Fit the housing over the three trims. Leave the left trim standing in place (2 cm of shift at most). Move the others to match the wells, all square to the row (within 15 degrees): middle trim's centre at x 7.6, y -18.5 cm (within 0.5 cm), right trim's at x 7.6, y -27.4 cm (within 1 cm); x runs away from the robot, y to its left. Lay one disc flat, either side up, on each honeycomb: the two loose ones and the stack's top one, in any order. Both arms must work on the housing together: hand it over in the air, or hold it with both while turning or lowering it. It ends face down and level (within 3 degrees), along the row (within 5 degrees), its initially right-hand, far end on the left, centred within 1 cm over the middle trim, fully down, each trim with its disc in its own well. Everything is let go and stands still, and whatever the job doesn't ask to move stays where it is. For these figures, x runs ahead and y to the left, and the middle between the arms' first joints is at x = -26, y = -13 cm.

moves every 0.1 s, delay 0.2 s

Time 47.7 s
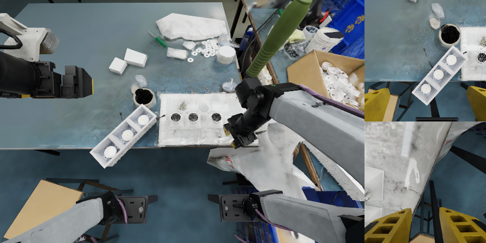C564 R542624290489599496536500407033 L430566303498589546600501502094

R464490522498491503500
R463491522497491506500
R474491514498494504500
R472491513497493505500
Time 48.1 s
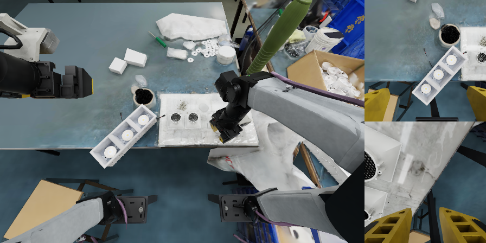C564 R529623296489599491548497412033 L430566303498589546600501502094

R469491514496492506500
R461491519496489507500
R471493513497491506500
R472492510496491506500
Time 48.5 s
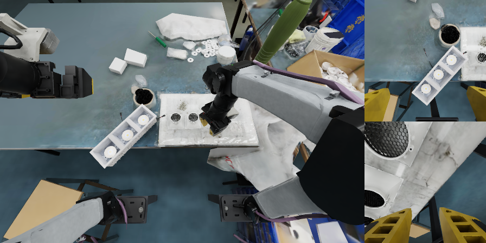C564 R519622302484598486554497416033 L430566303498589546600501502094

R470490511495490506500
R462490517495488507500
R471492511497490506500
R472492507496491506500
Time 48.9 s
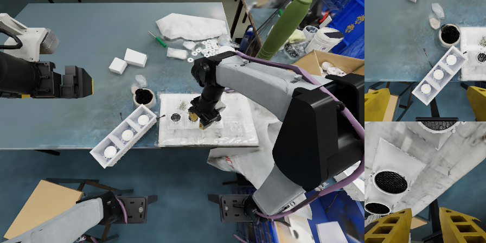C564 R511622306480596481561497421033 L430566303498589546600501502094

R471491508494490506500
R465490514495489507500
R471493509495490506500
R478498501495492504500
